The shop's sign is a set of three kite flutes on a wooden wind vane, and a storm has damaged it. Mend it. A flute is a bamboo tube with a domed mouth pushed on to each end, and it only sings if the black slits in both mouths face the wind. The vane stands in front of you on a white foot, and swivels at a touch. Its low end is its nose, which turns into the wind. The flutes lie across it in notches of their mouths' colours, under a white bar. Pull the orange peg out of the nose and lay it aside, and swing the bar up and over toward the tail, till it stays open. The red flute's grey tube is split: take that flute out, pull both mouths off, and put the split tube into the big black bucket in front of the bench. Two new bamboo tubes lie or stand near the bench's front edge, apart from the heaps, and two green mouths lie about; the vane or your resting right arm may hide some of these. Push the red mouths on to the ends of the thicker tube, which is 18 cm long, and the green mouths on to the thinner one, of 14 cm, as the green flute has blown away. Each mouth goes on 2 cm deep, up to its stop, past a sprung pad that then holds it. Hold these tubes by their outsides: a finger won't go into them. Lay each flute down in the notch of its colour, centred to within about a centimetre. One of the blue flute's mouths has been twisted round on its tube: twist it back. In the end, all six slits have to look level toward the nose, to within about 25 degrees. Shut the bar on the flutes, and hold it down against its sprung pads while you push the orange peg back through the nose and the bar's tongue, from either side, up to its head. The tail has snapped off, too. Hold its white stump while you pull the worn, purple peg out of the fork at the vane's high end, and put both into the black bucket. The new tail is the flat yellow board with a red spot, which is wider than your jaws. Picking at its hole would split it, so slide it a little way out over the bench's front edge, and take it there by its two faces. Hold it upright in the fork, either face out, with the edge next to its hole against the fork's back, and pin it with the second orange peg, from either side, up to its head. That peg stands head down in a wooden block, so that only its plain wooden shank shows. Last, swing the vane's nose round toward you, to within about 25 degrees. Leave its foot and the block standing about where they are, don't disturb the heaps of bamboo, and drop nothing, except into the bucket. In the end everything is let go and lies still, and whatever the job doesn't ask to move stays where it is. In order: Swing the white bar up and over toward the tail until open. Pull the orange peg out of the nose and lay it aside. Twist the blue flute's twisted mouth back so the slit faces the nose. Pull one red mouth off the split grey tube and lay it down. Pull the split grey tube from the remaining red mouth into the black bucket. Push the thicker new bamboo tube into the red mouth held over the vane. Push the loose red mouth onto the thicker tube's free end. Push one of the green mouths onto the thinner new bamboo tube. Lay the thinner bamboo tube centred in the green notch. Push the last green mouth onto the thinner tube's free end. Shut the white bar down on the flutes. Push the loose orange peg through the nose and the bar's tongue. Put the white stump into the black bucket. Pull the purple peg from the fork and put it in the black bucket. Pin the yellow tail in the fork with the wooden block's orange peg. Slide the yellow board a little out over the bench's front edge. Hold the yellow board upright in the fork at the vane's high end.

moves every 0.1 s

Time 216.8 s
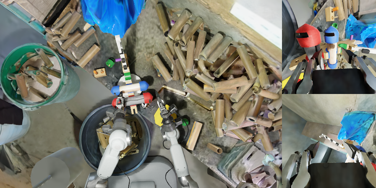C586 R523766267460451577491586550079e573781124 L475783265501566575485426565061e444778138

R515507494501503505500e496501494
R506504498e498500498
R501502500
hold
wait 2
L500501503
